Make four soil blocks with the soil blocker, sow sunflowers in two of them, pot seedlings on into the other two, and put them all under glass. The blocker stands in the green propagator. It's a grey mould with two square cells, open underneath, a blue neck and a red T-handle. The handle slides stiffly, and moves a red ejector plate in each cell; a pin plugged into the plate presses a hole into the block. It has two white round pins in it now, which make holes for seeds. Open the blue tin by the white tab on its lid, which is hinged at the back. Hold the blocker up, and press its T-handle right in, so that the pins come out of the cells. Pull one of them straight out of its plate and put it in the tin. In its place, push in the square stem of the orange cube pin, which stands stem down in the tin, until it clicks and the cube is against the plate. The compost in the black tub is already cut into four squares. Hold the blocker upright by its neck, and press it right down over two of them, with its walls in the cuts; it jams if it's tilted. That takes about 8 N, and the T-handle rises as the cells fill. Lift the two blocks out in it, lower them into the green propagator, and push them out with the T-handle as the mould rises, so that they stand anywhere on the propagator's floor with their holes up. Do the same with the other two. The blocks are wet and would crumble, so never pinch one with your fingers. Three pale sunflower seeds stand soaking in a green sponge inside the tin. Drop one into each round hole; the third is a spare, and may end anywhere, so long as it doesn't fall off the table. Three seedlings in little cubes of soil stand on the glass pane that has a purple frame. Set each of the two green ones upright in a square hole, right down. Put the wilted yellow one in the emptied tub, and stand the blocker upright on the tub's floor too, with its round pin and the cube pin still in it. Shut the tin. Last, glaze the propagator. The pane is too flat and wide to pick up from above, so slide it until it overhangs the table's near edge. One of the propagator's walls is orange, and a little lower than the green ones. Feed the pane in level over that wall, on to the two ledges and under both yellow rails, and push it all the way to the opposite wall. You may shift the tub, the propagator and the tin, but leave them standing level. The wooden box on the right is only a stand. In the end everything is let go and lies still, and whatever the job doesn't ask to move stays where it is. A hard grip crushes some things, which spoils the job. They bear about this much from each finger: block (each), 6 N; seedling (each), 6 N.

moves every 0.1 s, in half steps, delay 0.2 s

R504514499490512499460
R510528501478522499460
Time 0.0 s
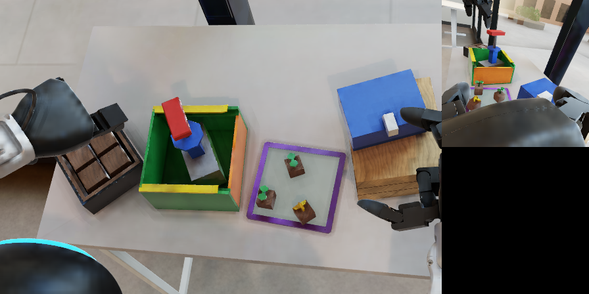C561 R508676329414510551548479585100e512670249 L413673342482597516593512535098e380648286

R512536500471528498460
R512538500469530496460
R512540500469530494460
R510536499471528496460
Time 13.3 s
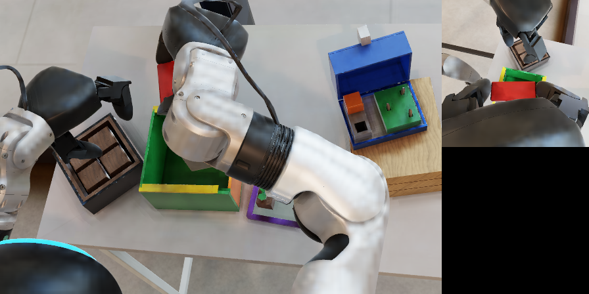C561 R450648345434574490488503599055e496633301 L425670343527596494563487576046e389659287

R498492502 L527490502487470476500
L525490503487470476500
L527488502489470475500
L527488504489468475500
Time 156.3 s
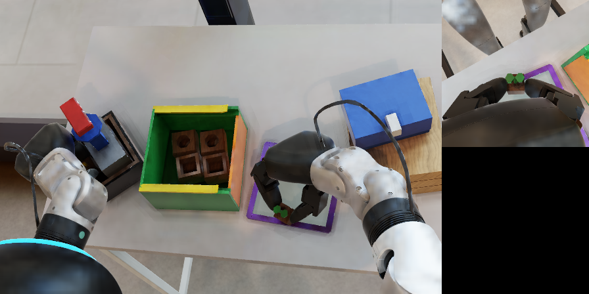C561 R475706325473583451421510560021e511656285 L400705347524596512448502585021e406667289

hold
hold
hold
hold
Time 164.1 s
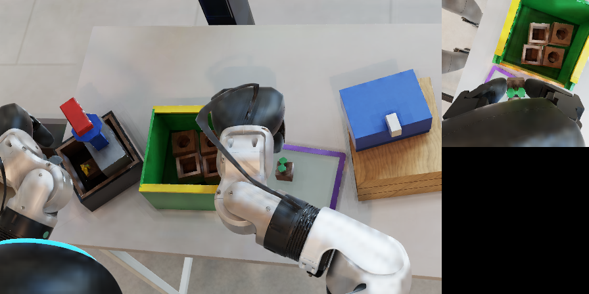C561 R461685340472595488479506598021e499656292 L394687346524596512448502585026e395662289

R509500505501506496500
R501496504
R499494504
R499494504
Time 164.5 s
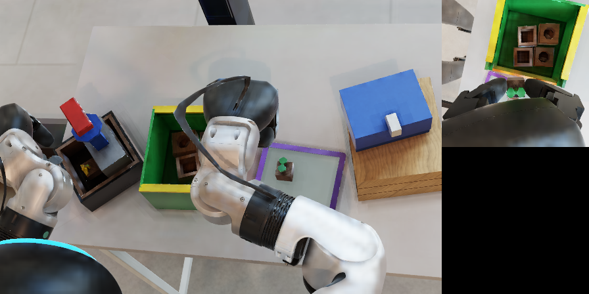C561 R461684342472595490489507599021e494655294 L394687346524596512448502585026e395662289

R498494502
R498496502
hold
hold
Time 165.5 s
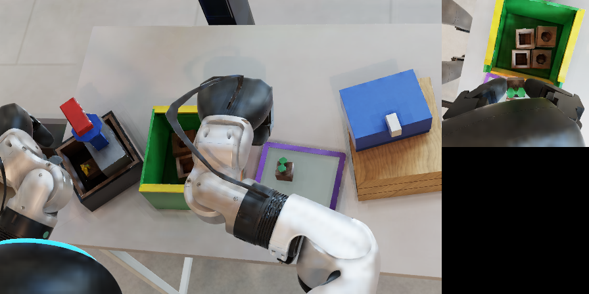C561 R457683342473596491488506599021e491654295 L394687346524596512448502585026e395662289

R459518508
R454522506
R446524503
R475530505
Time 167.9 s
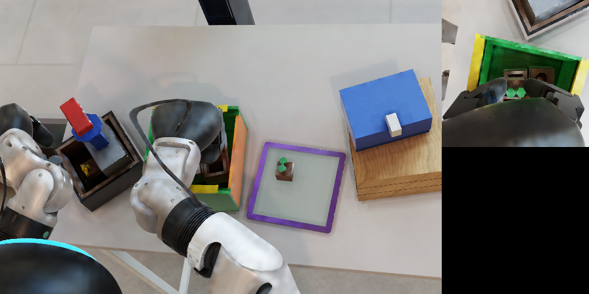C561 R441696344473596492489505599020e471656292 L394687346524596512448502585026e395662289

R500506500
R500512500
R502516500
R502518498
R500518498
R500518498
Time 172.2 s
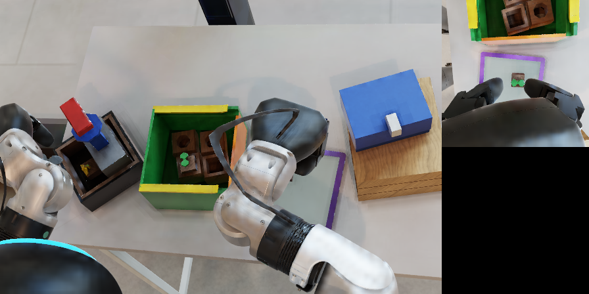C561 R474693339473596501517503599027e496662288 L394687346524596512448502585026e395662289

R515512506
R515512504
R513514504
R512516502
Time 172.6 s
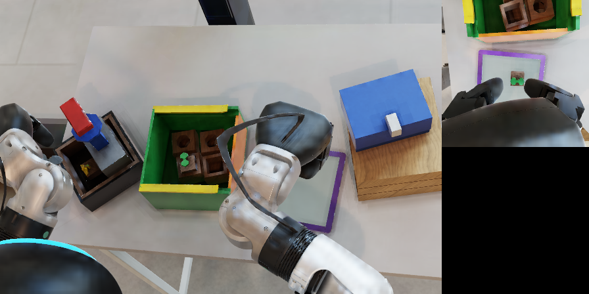C561 R475695339474596502518502598027e496664286 L394687346524596512448502585026e395662289

R510510503
R508504503
R506500503e493506495
R506500503e493506495
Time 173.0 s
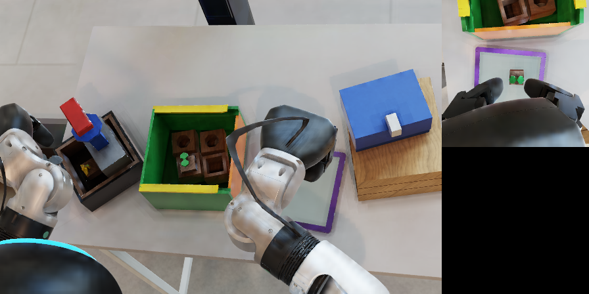C561 R476697339474596503518502598027e495666284 L394687346524596512448502585026e395662289

R508500503
R509498505
R504498501
hold
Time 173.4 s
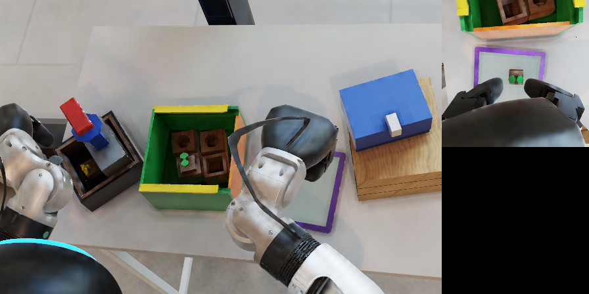C561 R476697340474596503518502598027e495666284 L394687346524596512448502585026e395662289

hold
hold
hold
hold
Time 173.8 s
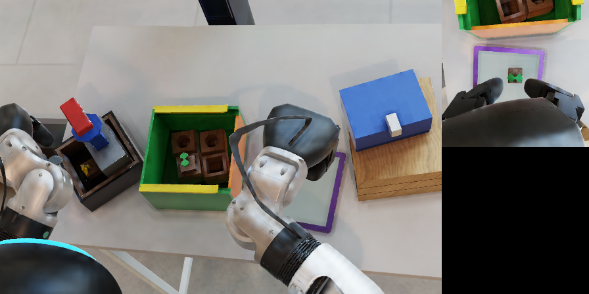C561 R477697340474596503519502598027e495666284 L394687346524596512448502585026e395662289

hold
R494514501500502500506
R486524502500502500506
R492522501500502500506
R496524499500500500505
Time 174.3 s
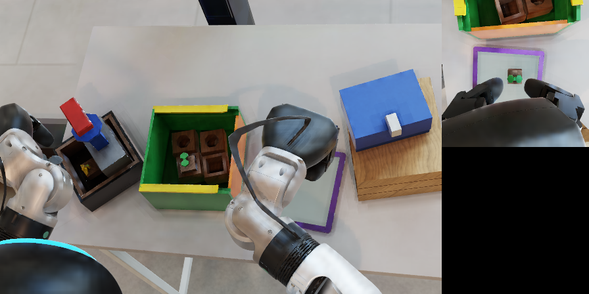C561 R477697340474596504519502598027e494667284 L394687346524596512448502585026e395662289

R498524498500500500505
R498526498498500500505
R498516500498500500505
R498516498498500500505
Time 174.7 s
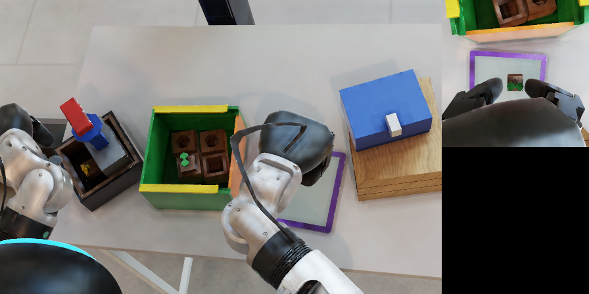C561 R475702340474596504520501598028e491668282 L394687346524596512448502585026e395662289

R498518498500500500505
R498520498500500500505
R500520498498500500505
R500518498498500500505
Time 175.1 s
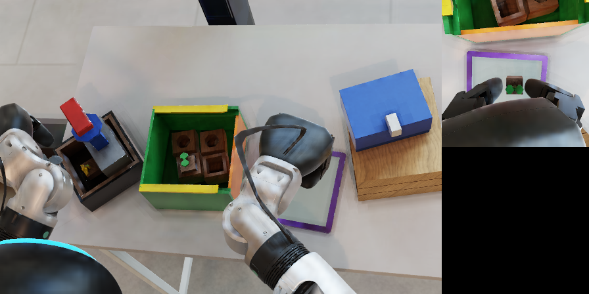C561 R475704340474596505520501598028e490669282 L394687346524596512448502585026e395662289

R499512496498498500505
R499508496498498500505
R497504496
R497504496
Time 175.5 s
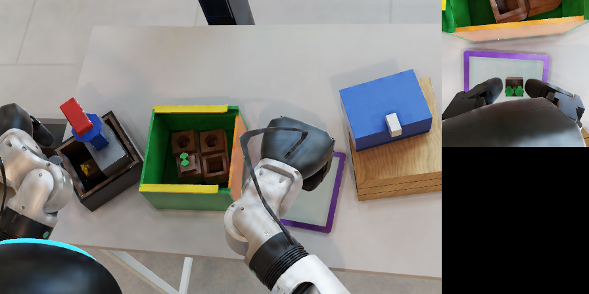C561 R475706340474596504520501598028e489669281 L394687346524596512448502585026e395662289

R497504496
R497504496
hold
hold
hold
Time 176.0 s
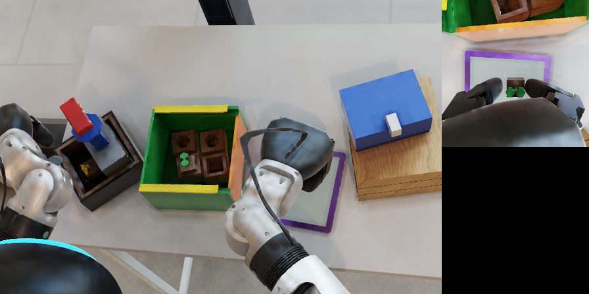C561 R475707340474596503520502598029e489669281 L394687346524596512448502585026e395662289

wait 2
R500498502502500500495
R500498502502500500495
R500500500500500500495
R500500500500500500495
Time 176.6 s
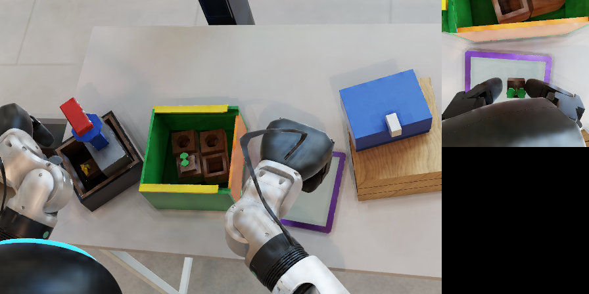C561 R474707340474596504519502598029e489669281 L394687346524596512448502585026e395662289

R500500500500500500495
R500500500500502500495
R500500500500500500495
R502500500500502500495
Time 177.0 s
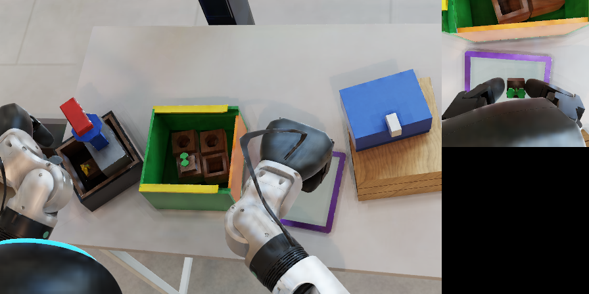C561 R474707340474596504519501598025e489669281 L394687346524596512448502585026e395662289

hold
hold
hold
hold
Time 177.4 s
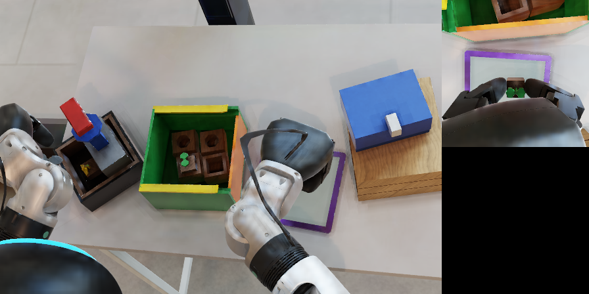C561 R475707340474596504520501598021e489669281 L394687346524596512448502585026e395662289

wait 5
R500476500
R500452500
R486428502500492500500
R478420503500486500500
R458426504496474501500
R442436506494466501500
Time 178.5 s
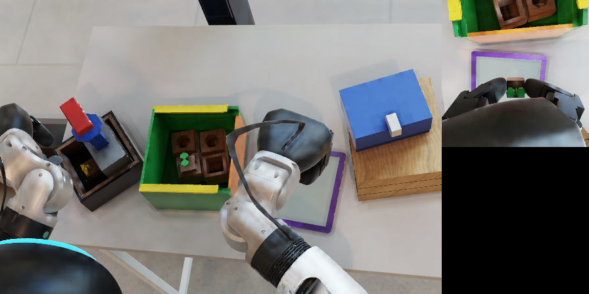C561 R474698340474596503518502598021e492667284 L394687346524596512448502585026e395662289

R448456505494468501500
R464476503494476501500
R476488501494484501500
R480488503496488501500
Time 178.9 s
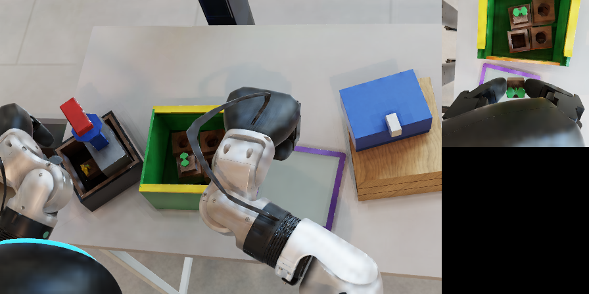C561 R466688341474596497501504600021e493661290 L394687346524596512448502585026e395662289

R484490504498490500500
R486490504498490500500
R486488504498490500500
R486488504496492501500
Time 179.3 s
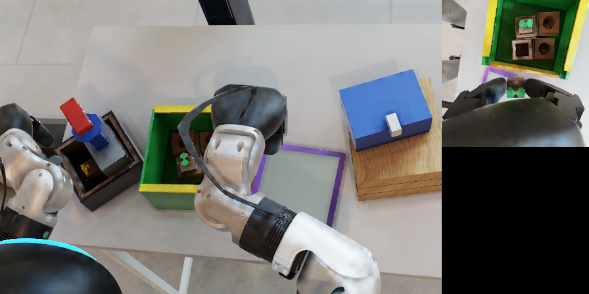C561 R463687342474596493494505600021e492660291 L394687346524596512448502585026e395662289

R492492503
R496496503
hold
R500496502
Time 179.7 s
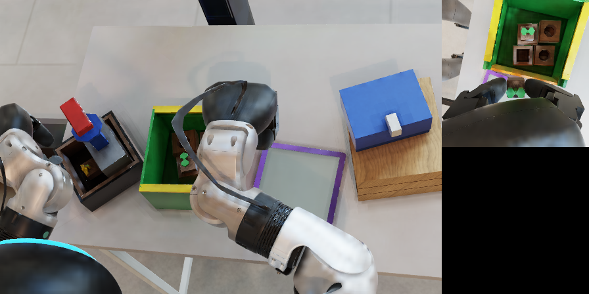C561 R460686342475596491489507599021e492658292 L394687346524596512448502585026e395662289

R500496502
R500496502
R500496502
hold
hold
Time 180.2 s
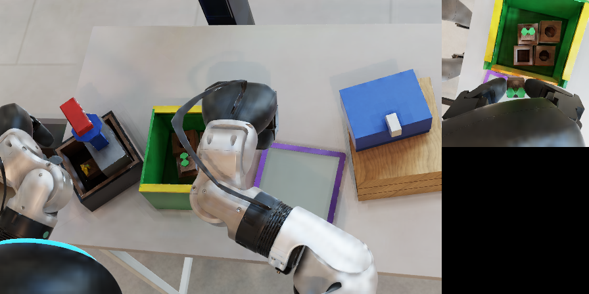C561 R460685342475596490489507599021e492658292 L394687346524596512448502585026e395662289

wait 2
R472506504
R446510507
R441514510
R469512506
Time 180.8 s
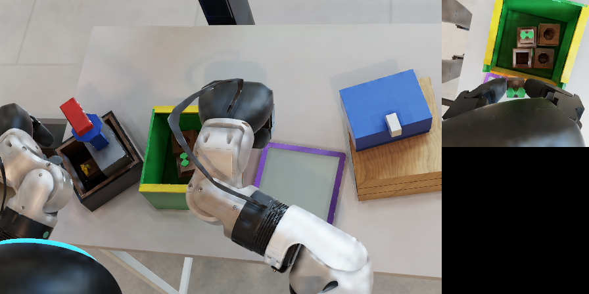C561 R457685342474596490488507599021e490658293 L394687346524596512448502585026e395662289

R486524504
R494530503
R494536501
R498526500
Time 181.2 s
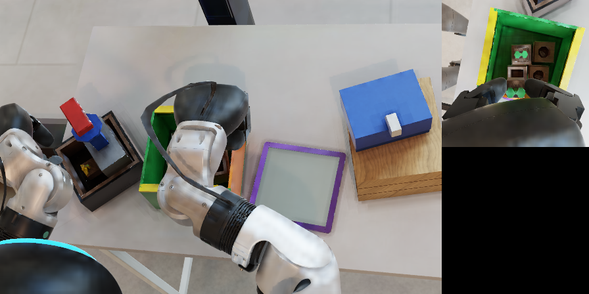C561 R451688343474596491489507599021e482658293 L394687346524596512448502585026e395662289

R498522498
R498520498
R495522497
R495522497
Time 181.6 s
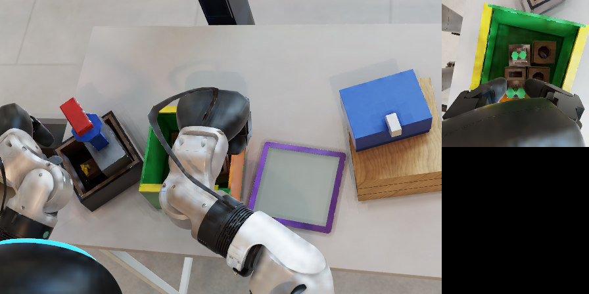C561 R451692344474596491490507599021e481659292 L394687346524596512448502585026e395662289

R497522496
R497522496
R497516496
R497510496
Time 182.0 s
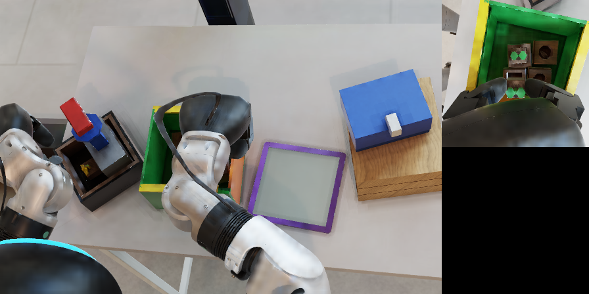C561 R451695344474596491490507599021e480660291 L394687346524596512448502585026e395662289

R497506494
R497504494
R497504496
R495502497
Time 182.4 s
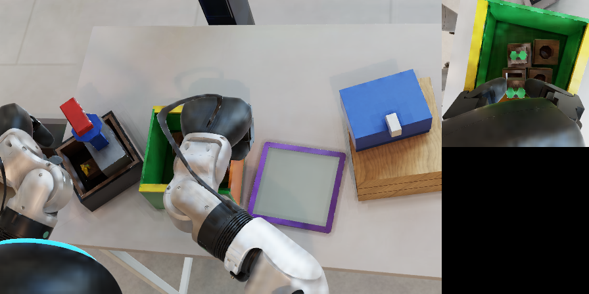C561 R451696344474596491490507599021e479661290 L394687346524596512448502585026e395662289

R496502499
hold
hold
hold
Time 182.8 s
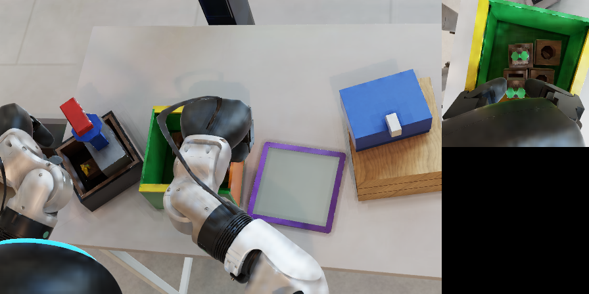C561 R450697344475596491489507599021e479661290 L394687346524596512448502585026e395662289

hold
R500506498
R500510498502500498500
R500514498
R500514498501500496500
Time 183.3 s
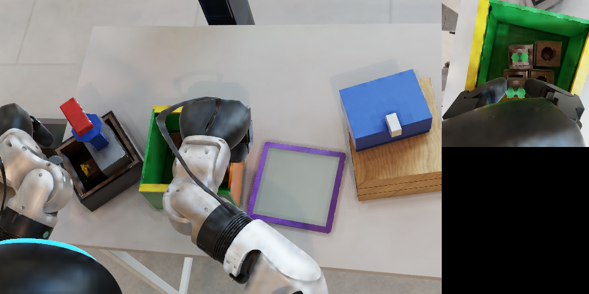C561 R450697343475596491489507599021e479661290 L394687346524596512448502585026e395662289

R500516500
R500516500499500496500
R500512500
R502506500
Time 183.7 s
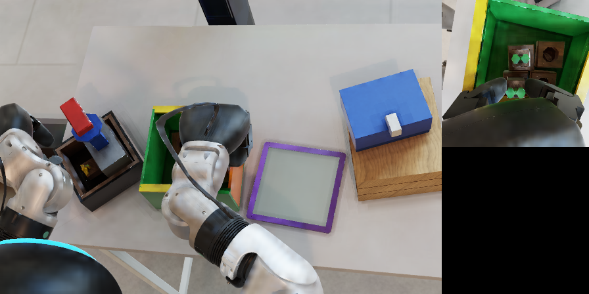C561 R450699343476597492489506599021e478661289 L394687346524596512448502585026e395662289

hold
hold
hold
R500500500500500500514
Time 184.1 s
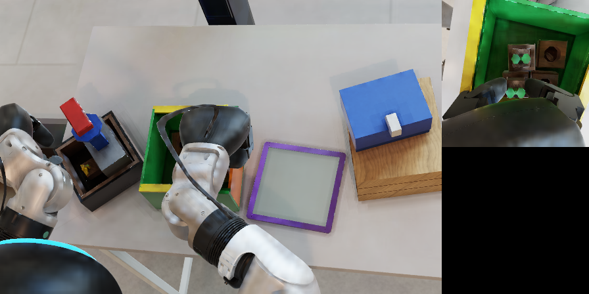C561 R450701343477597491489507599021e477661289 L394687346524596512448502585026e395662289

R500500500500500500514
R500500500500500500510
R500500500500500500507
R500500500500500500506
R500500500500500500506
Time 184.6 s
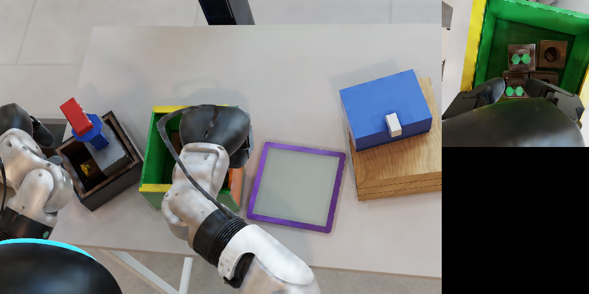C561 R450701343477597491489507599025e477661289 L394687346524596512448502585026e395662289

R500500500500500500505
R500500500500500500505
R500500500500500500505
R500500500500500500505
R500500500500500500505
R500488500500500500505
R500480500500500500505
R498460500502500500505
R501448504
R517442508501502494500
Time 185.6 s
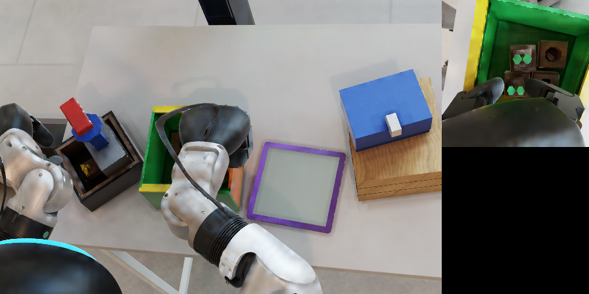C561 R450699343477597490489508599027e478661290 L394687346524596512448502585026e395662289

R534442510497506490500
R554462513494510487500
R571484515494514483500
R577498516491516481500
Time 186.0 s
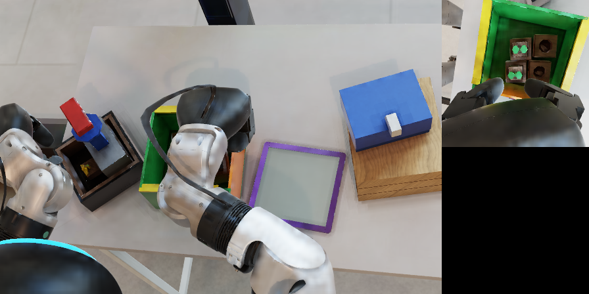C561 R454690344481598490492509599027e482658293 L394687346524596512448502585026e395662289

R579500516491516481500
R585500515491518481500
R584502513492516483500
R562522510494512487500
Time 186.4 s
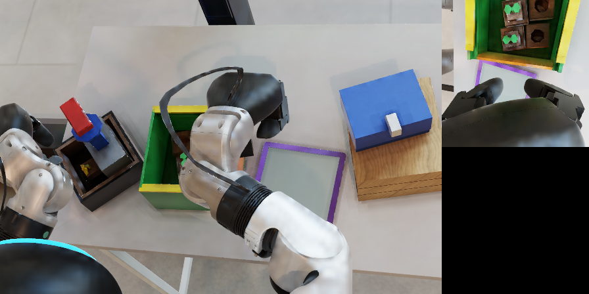C561 R467690346490598486501515599027e486655295 L394687346524596512448502585026e395662289

R541540507495508493500
R529548504497506494500
R525540505497506496500
R517534504
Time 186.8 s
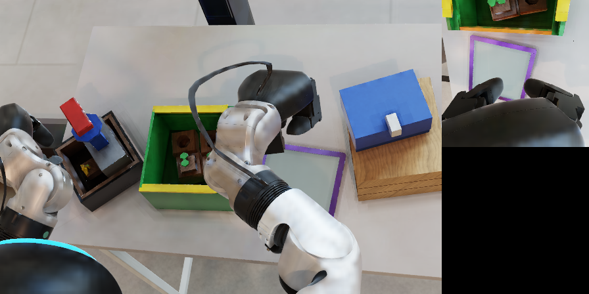C561 R475693347496598483508518598027e488655295 L394687346524596512448502585026e395662289

R512528502
R508524501
R508520501
R508518501
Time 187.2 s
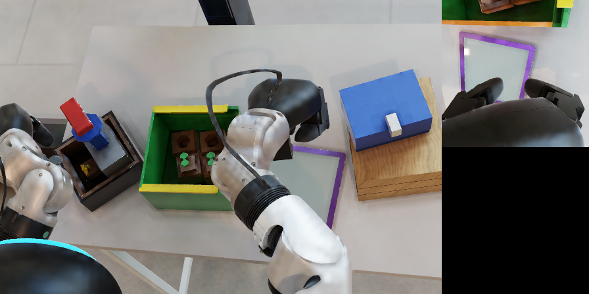C561 R478700348497598482510518598027e486657294 L394687346524596512448502585026e395662289

R508518501
R506518501
R504514499
R506508499
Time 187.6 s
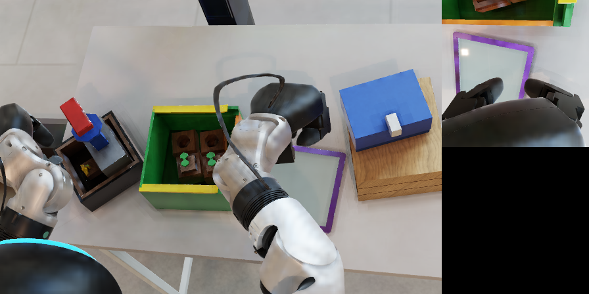C561 R478703348497598482510518598027e484657294 L394687346524596512448502585026e395662289

R506502501
R504502501
R506500501
R504498501
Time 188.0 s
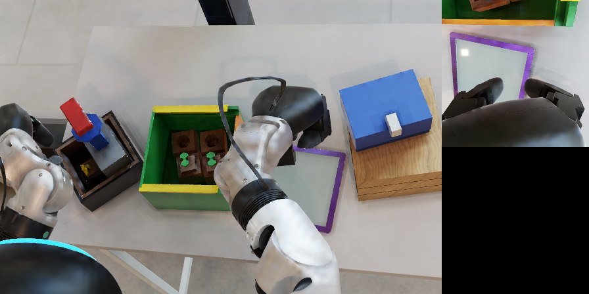C561 R478705348497598482510518598027e483657294 L394687346524596512448502585026e395662289

R504496501
hold
hold
hold
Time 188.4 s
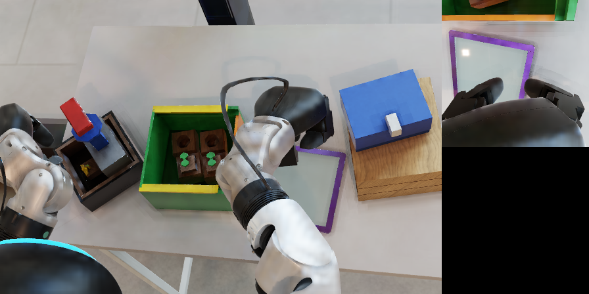C561 R479705348497598482511519598027e483657294 L394687346524596512448502585026e395662289

hold
R500500500500500500518
R500500500500500500518
R500500500500500500515
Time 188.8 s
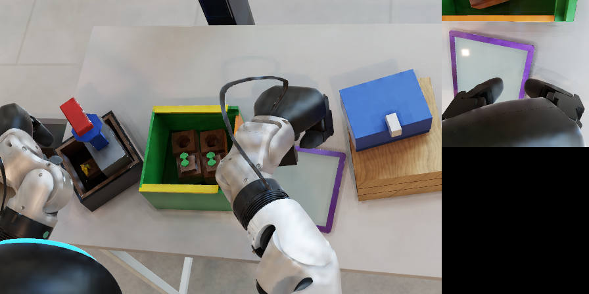C561 R479705348497598482511519598028e483657294 L394687346524596512448502585026e395662289

R500500500500500500511
R500500502500500500508
R500500502502500500507
R500500500500500500506
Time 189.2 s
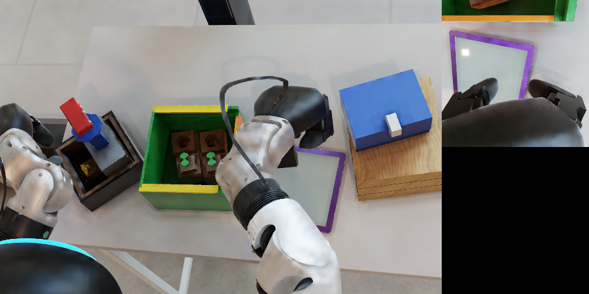C561 R479705348497598482511519598038e483657294 L394687346524596512448502585026e395662289

R500500500500500500506
R500512498500500500505
R499524496500500500505
R503532494500502500505
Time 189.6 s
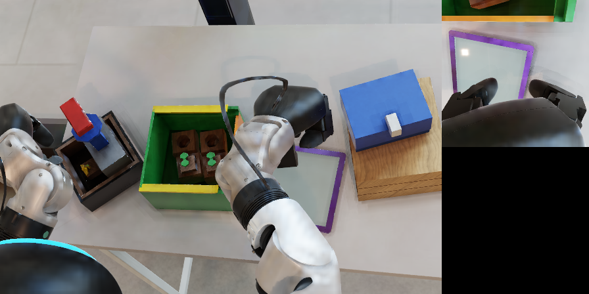C561 R479705348497598482511518598039e482657294 L394687346524596512448502585026e395662289

R503534490498502500505
R502522486500502500505
R501512480500500500505
R497504478500498500505
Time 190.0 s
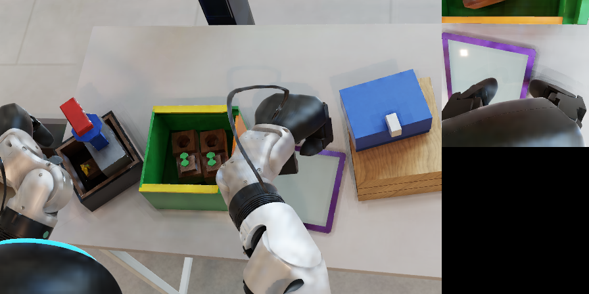C561 R478709347497598482511518598039e480658293 L394687346524596512448502585026e395662289

R495506475498500500505
R492506471496500501505
R493506465496500501505
R492506457496500501505
